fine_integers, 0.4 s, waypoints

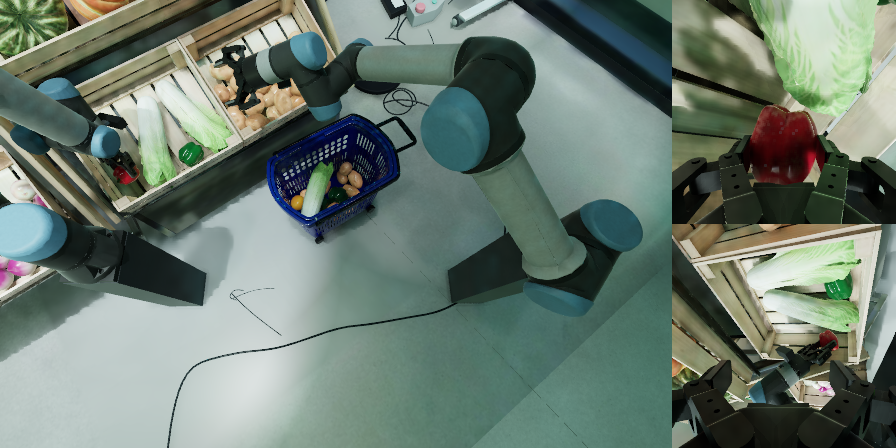R 414 254 763, 15 84 -52, -79 -22 -58, 85. L 300 632 516, -27 -8 -96, -34 -92 17, 54. Camera -221 -29 1475, 33 -1 -94, -1 -100 0
41379,25370,76350,-18766,10291,3860,8486,29957,63191,51625,29383,-5583,-3835,5391

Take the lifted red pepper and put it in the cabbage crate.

41367,25371,76348,-18770,10283,3860,8500,29321,63492,48859,29381,-5585,-3908,1429
